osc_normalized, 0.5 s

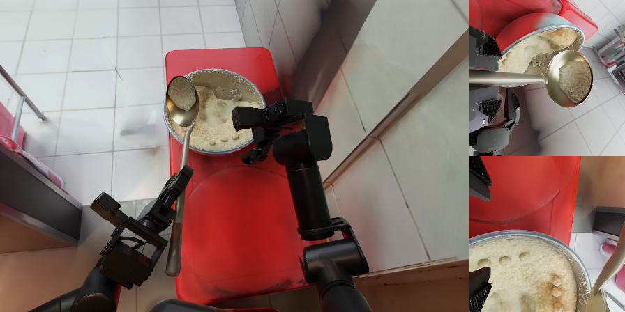R 578 -88 172, 11 46 -88, 97 13 19, 82. L 454 65 248, 89 -39 -25, 1 -53 85, 20. Camera 154 4 931, 45 -10 -89, -5 -100 8

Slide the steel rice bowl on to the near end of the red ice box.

[0.004, 0.013, -0.021, -0.004, -0.002, 0.002, -0.02, 0.000, 0.000, 0.000, 0.000, 0.000, 0.000, 1.00]
